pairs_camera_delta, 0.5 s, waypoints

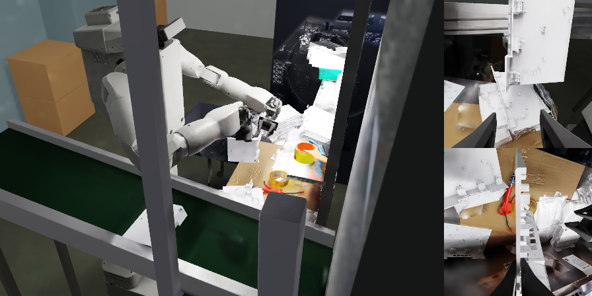R 108 -36 1786, 18 48 86, 9 -88 47, 4. L 201 -64 2027, -39 72 -57, -92 -36 17, 39. Camera 1418, 0 -83 -56

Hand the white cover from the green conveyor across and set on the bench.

R: position x=+9 y=+5 z=+54 rotation rx=+2.8 ry=-2.3 rz=-4.1 grip=-4 | L: position x=+0 y=+0 z=-1 grip=+1
